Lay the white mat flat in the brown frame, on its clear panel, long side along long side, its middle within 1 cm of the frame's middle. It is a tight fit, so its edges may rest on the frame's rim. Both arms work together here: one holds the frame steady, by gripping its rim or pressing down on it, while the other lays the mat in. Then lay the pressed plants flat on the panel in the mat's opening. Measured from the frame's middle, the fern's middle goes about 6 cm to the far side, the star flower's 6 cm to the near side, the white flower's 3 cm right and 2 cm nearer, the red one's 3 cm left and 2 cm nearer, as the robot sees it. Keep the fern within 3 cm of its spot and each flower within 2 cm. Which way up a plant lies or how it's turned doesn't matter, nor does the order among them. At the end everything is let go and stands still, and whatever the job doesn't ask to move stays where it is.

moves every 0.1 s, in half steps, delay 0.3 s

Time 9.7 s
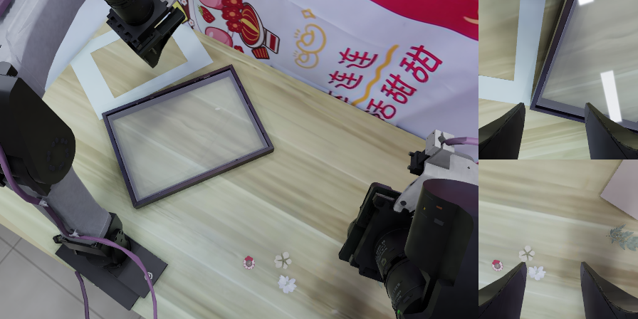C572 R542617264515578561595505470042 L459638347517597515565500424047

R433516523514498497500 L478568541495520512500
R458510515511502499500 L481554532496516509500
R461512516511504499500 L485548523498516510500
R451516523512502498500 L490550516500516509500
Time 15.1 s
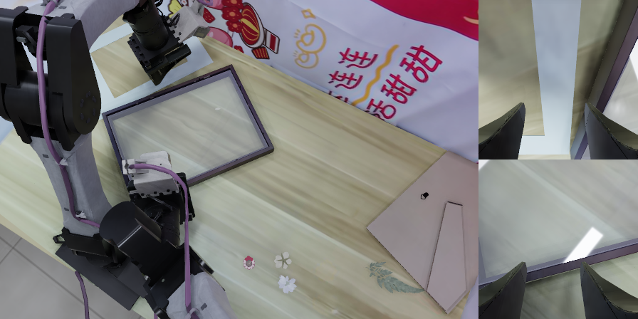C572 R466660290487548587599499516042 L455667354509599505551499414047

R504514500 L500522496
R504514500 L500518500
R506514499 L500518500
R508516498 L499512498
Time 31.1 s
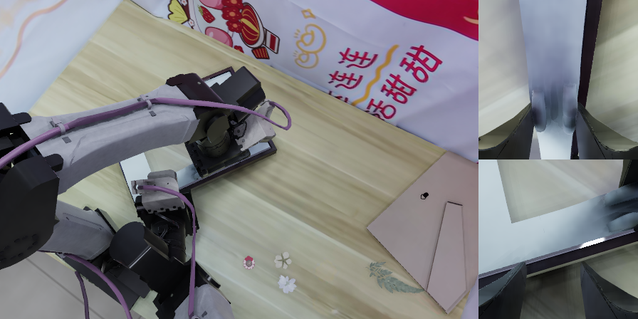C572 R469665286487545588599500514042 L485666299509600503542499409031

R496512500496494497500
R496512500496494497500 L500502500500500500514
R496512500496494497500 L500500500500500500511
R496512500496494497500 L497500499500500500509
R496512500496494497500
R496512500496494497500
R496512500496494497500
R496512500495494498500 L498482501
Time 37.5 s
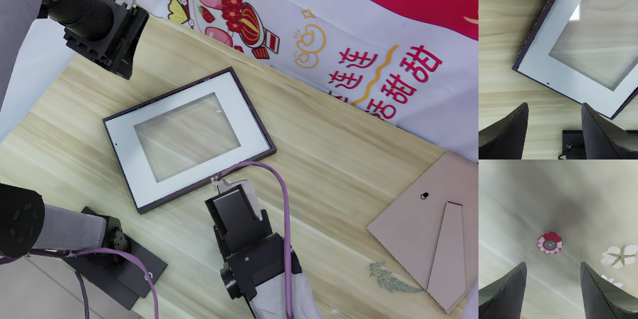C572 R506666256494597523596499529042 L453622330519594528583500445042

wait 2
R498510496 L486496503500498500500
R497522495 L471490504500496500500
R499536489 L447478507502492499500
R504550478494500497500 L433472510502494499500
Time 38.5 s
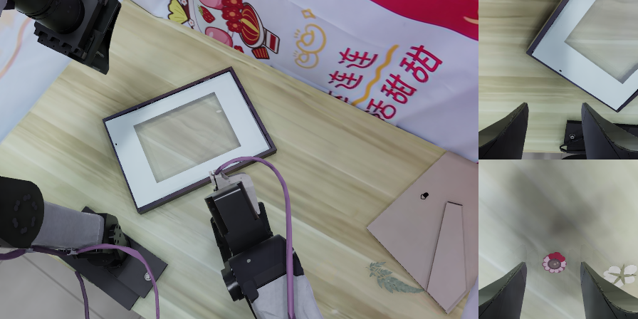C572 R504667259490595530596501529042 L441618331515594530589500454042

R513546469486502491500 L450480512
R512540467487502493500 L461484511503504496500
R511534469487502493500 L470488511503504496500
R511532469487502493500 L476492510503504496500
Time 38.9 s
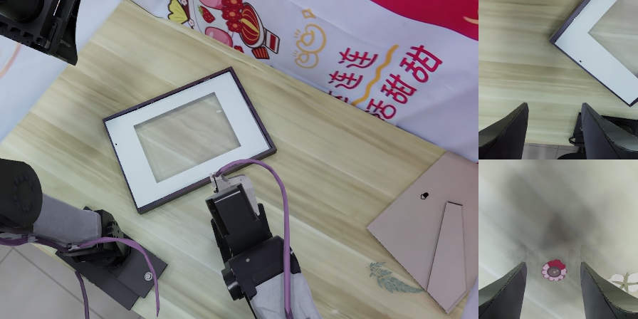C572 R504670259490595529596501529042 L431613331514594531591500459042

R511532469487502493500 L484494508503506496500
R509532470487502493500 L489496506501506497500
R509526475490502494500 L492496506501506497500
R506516486494502497500 L490496507
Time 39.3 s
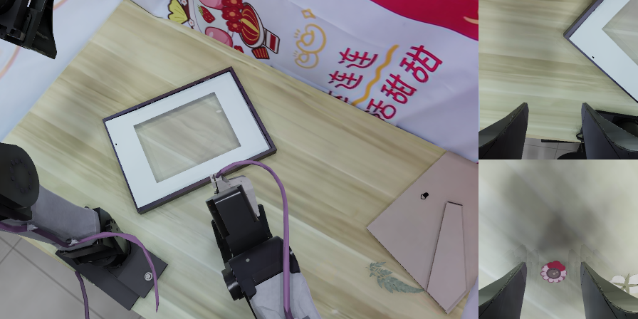C572 R505671259491595528596501529042 L425611332514594533592500461042

R503506494 L488498508501504497500
R503506494 L488498508
R502506495 L494500505
R503506494 L498500505503506496500
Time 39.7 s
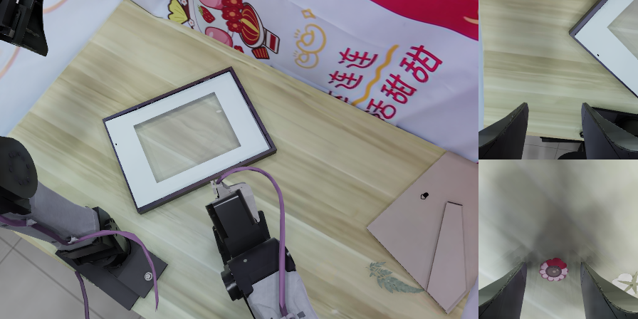C572 R505673256492597525596500529042 L422610333513593533592500462042

R503506494 L503502505501506497500
R503506494 L505502504501506497500
R503504494 L505502504501506497500
R503506494 L505504504501506497500
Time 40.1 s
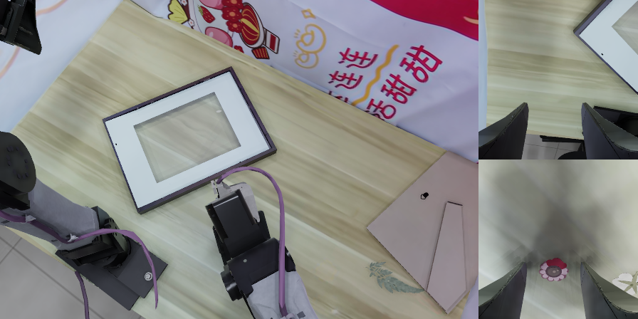C572 R505673256493597525596500528042 L421610333513593533593500462042

R502504495 L505504504
R502504495 L504504503
R503504496 L503504501
R503504496 L501502502
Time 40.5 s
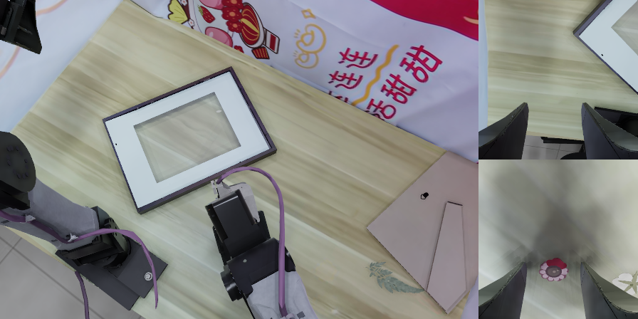C572 R505673256493597525596500528042 L421609333515593533592500461042

R503504496
R503504496
R503504496
R503504496
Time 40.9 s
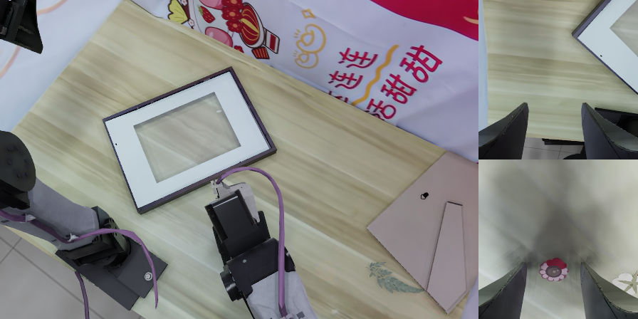C572 R505673256493597525596500528042 L421610333516593533592499460042

R503504496498500501460
R503504496498500501460
R503504496498500501478
R503504496497500499478
R503504496497500499478
R503504496
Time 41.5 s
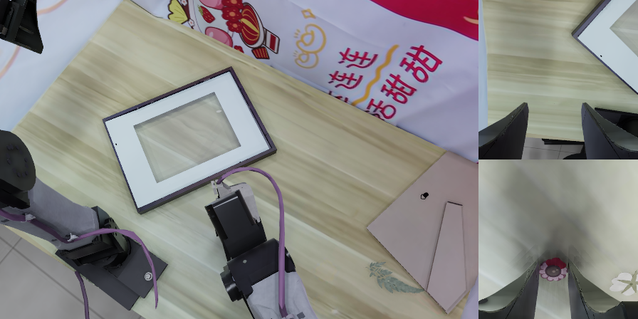C572 R505673256493597525596499528022 L421610333516593533592499460042

R503504496
R503504496
R503504496
R503504496
R503504496
R503504496
R503504496
R503504496
R503504496
R503504496
R503504496
R503504496
R503494496
R503484496
R501466502
R500448504
R489420522509498504490
R478394545518498509490
R456390584528500515490
R443404604532498515490
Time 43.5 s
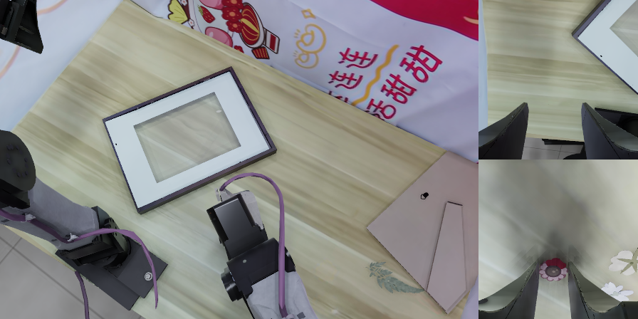C572 R509673249499599514596497528022 L421610333515593533592499460042

R448426595527498513490
R448448588521498510490
R447456593521500510490
R439454604525500509490
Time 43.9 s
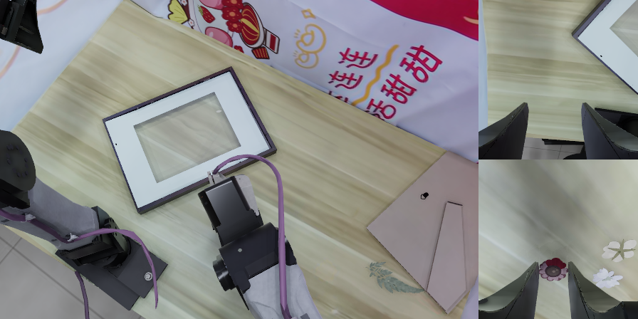C572 R504663259495598521596499528022 L421610333515593533592499460042

R449454589525500509490
R449452592525500509490
R448450599525500509490
R441450612527500509490
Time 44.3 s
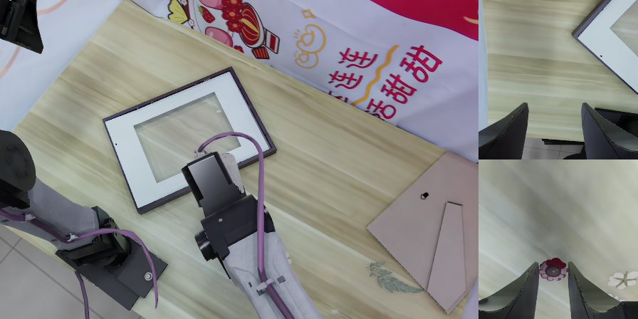C572 R497663268493597524596499529022 L421610333515593533592499460042

R451450593526500507490
R451450593526500507490
R448448599527500509490
R443448611527500509490
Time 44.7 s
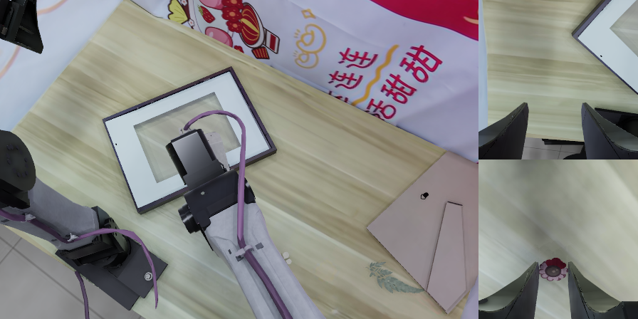C572 R491663278492596527596500529022 L421610334515593533592499460042

R455450591524502508490
R454448589526502507490
R450446596526500507490
R442444606527500509490
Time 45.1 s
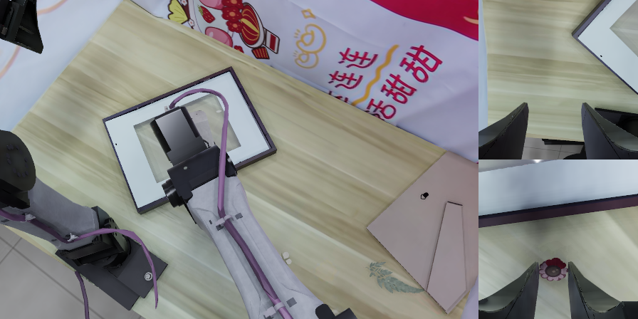C572 R485663289490594532596500529022 L421610334515593533592499460042

R457448586523500506490
R457448583523500506490
R454446589523500506490
R445444603526500507490
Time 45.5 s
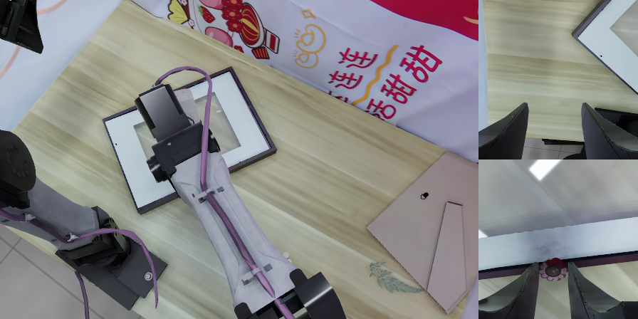C572 R478662301489592538596500529022 L421610334515593533592499460042

R458448580523500506490
R458454580523500506490
R458456580523500506490
R456458584524500508490
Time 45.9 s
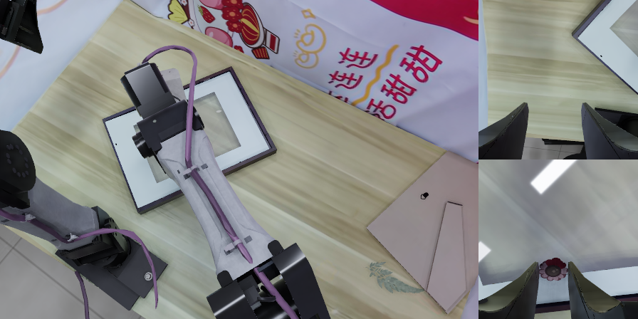C572 R471662311487590542596500529022 L421610333515593533592499460042

R470472560518500504490
R480478544518500504490
R486478534515500503490
R485476532515500503490
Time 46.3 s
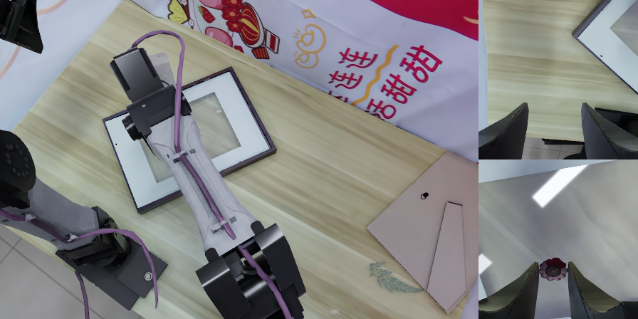C572 R466664320486588545596500529022 L421610333515593533592499460042

R489476526513500503490
R490474528515500503490
R488472529516500505490
R491482522513500503490
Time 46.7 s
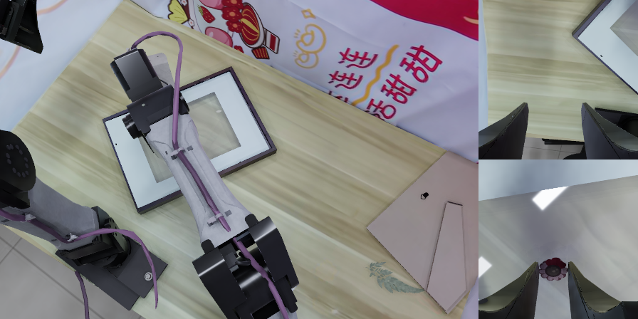C572 R466667321487588545596500529022 L421610333515593533592499460042

R495482516510500502490
R497486515509500500490
R497492513509500500490
R498492510506500499490
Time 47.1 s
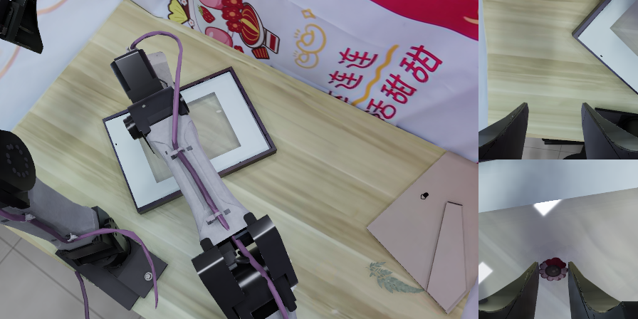C572 R464667323485586548596501529022 L421610333515593533592499460042

R500492509
R499492507
R500492509
R499492507
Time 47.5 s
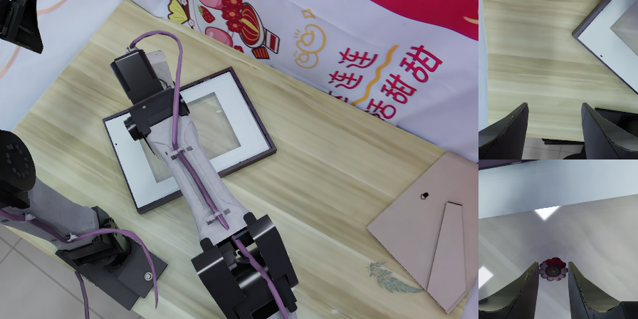C572 R464667324484586549596501529022 L421610333515593533592499460042

R500492509
R499492507
R499492507
R499492507
R499492507
R499492507
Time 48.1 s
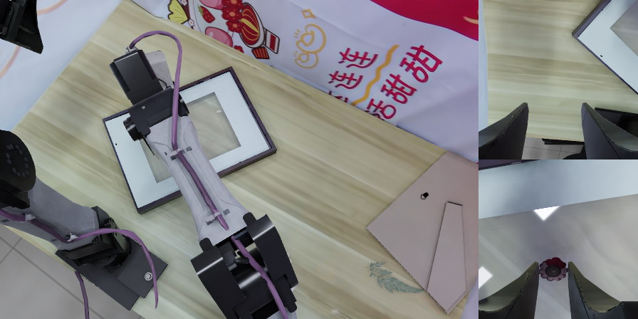C572 R464667324485585550596500528022 L421610333515593533592499460042

R501492506
R500494504
R500494504
R500494504
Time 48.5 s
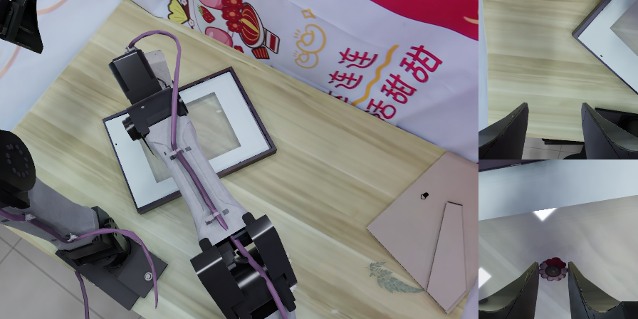C572 R464667324486585550596500528022 L421610333515593533592499460042

R500494504
R500494504
R499494503
R498494501
R498494501
R498494501
R499494503
R498494501
R498494501503500501514
R498494501503500501513
R500496500501500502511
R503498496
R503498496
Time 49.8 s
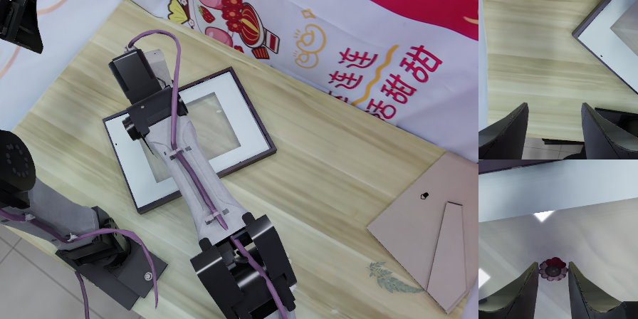C572 R464667325485585551596500529034 L421610333515593533592499460042

R500498496
R502488495
R502474495
R505450488
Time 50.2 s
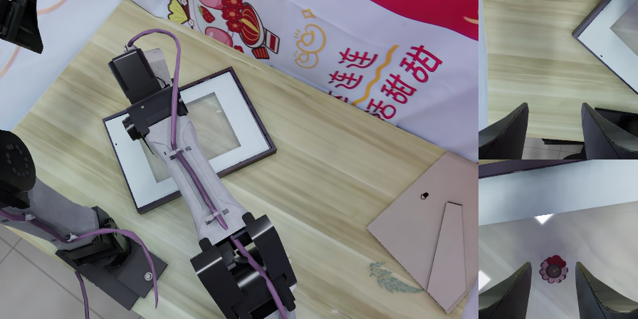C572 R464667325485585551596500529034 L421610333515593533592499460042

R505424488
R517412476505500504500
R528406463507500505500
R527418461507500505500
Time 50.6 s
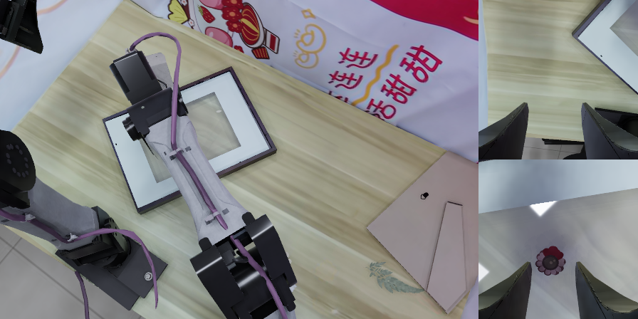C572 R466668322488588546596498529034 L421610333515593533592499460042

R532444454503500505500
R543472444496500502500
R554488431491500500500
R540482455
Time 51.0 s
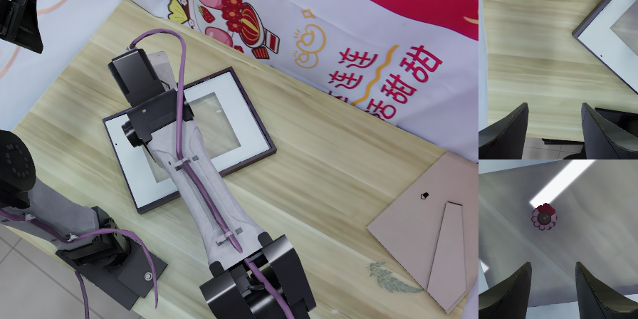C572 R469657316486586549596499529034 L421610333515593533592499460042

R538474456497500504500
R541474449497498504500
R552478435495498503500
R537478454
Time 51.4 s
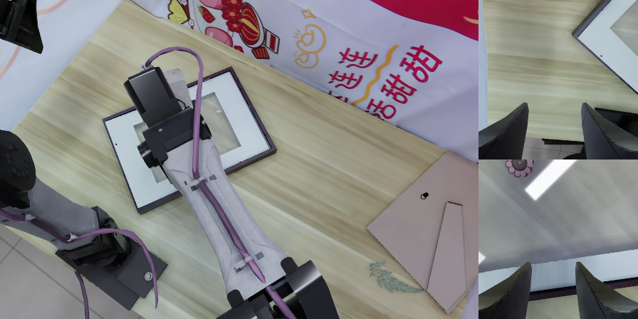C572 R477658306490589545596497528034 L421610333515593533592499460042

R537478454498500505500
R539484446496498505500
R549486434493498504500
R535482455
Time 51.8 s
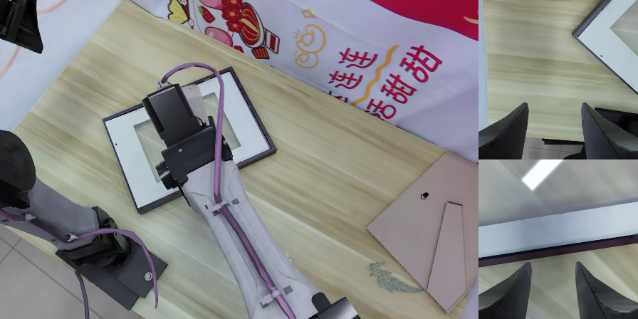C572 R485657297491590542596497528034 L421610333515593533592499460042

R534484453497498504500
R540488443496498505500
R550490431493500504500
R536486452496500505500
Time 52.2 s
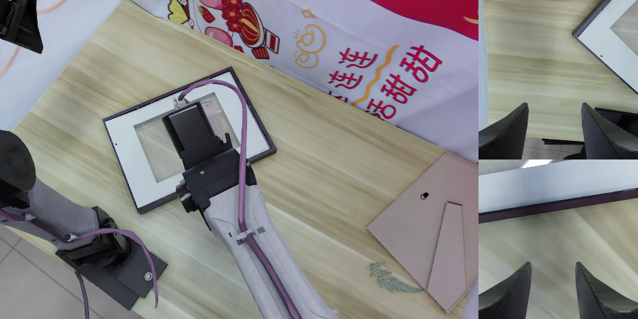C572 R492656288491592539596497528034 L421610333515593533592499460042

R535488450496498505500
R540494439492498502500
R551496424489498501500
R535492446493498504500
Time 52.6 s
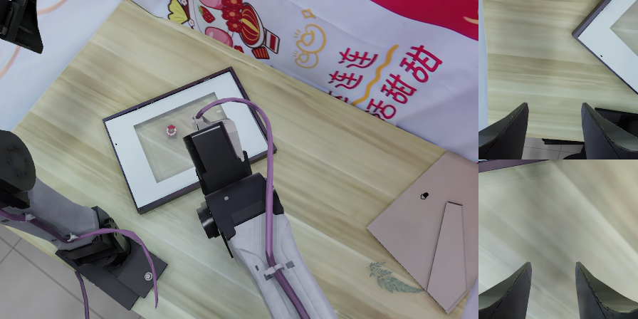C572 R499655280492592537596497528034 L421610333515593533592499460042

R536494448493498504500
R540498439492498502500
R549498425489498501500
R533494447493498504500
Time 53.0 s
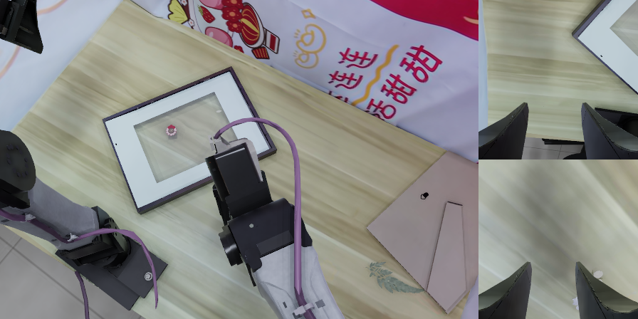C572 R507655270493594534596497528034 L421610333515593533592499460042

R534496449493498504500
R539500437491496505500
R549502425490498503500
R531498448495496503500
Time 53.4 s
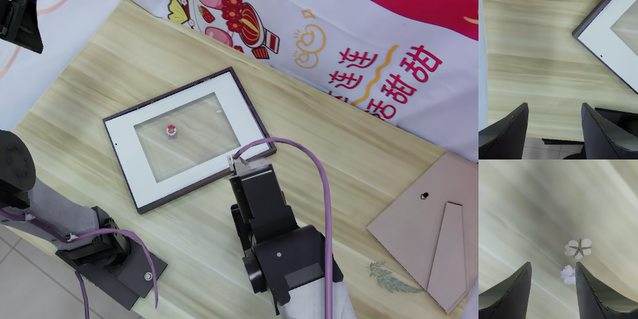C572 R515655260494595530596497527034 L421610333515593533592499460042

R522514459495496503500
R516530465493496504500
R517538464493498504500
R511530474496498505500
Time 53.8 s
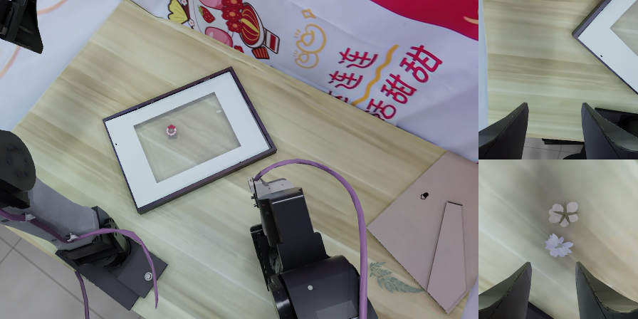C572 R521655252495596528596497528034 L421610333515593533592499460042

R509524478496498505500
R503514485498498505500
R497514490
R495514496501498506500
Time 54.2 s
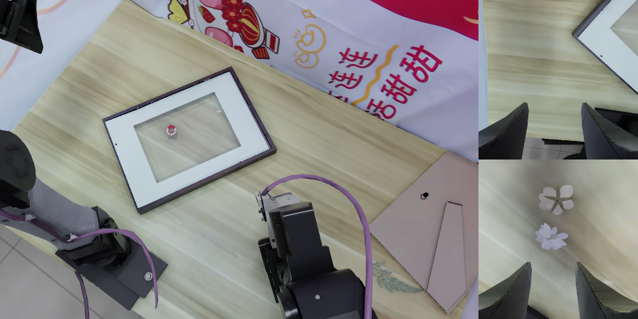C572 R524660248496597525596497528034 L421610333515593533592499460042

R495518494
R496518493
R495518494
R495516494
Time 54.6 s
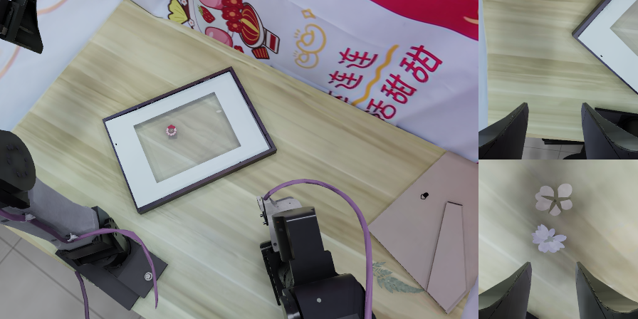C572 R525663247495597525596497529034 L421610333515593533592499460042

R496512493496500505500
R495510491496500505500
R495508494496500505500
R495508494496500505500
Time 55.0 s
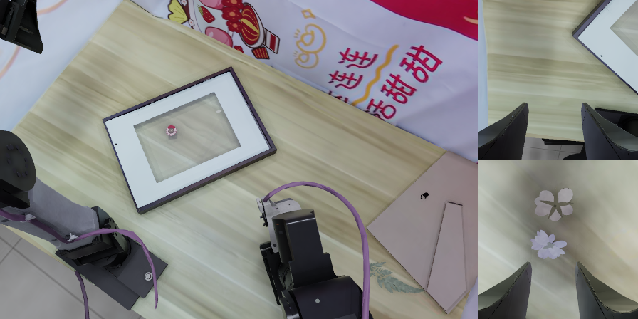C572 R525664247495596526596497529034 L421610333515593533592499460042

R495506494496500505500
R495506494496500505500
R496506493
R497506495
R498502496
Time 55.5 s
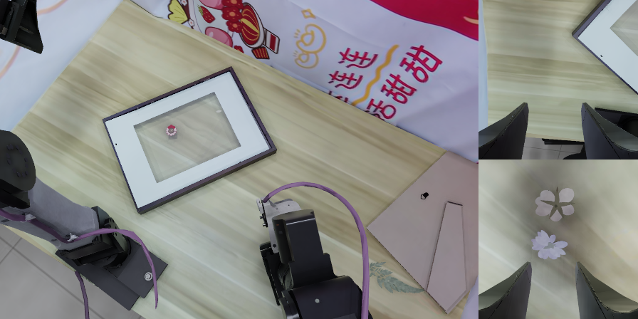C572 R524665247494596526596498529034 L421610333515593533592499460042

hold
hold
hold
R501512497500500500515
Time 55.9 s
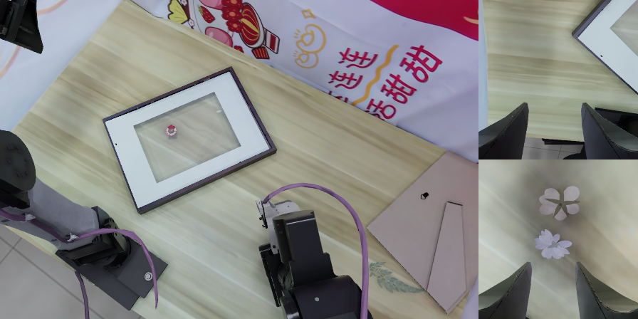C572 R524665246493597524596500529034 L421610333515593533592499460042

R499524494500500500515
R498520492500500500509
R499520494
R497520499
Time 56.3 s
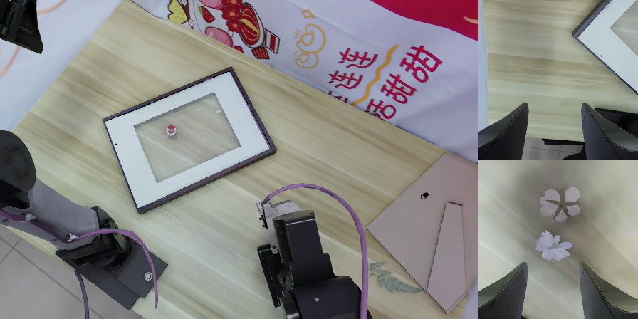C572 R524667246493597525596500529049 L421610333515593533592499460042

R498520496
R497518495
R496516497
R497516499
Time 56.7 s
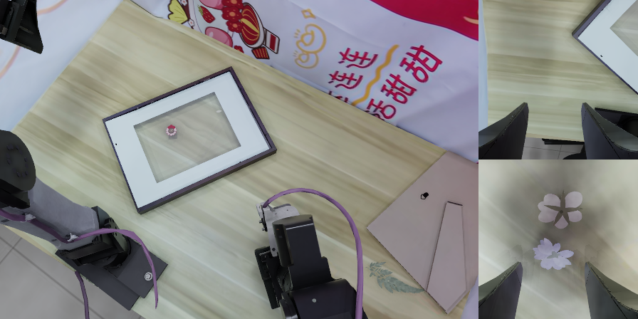C572 R524671245493597525596500529049 L421610333515593533592499460042

R499518498
R497514499
R497508499
R497508499
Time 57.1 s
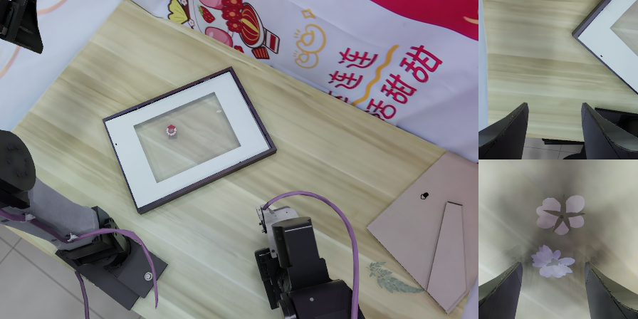C572 R524674245493597525596500529049 L421610333515593533592499460042

R497508499
R496508497
R497508499
R499508498
R499508498
R496508497
R496508497
R497508499
R499508498
R499508498
R496508497
R497508499497500499460
R497508499497500499460
R499508494497500499467
R496508493497500499468
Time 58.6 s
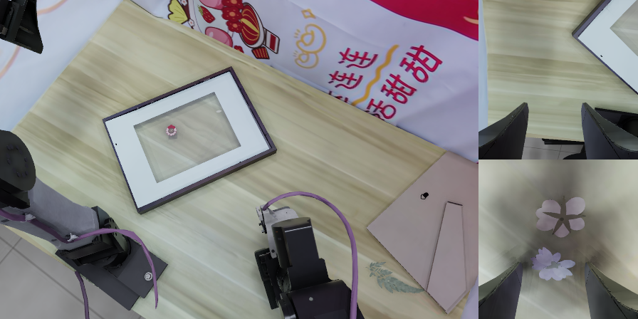C572 R524674246493596526596499529033 L421610334515593533592499460042

R496508493496500500468
R499508494
R499508494
R496508493
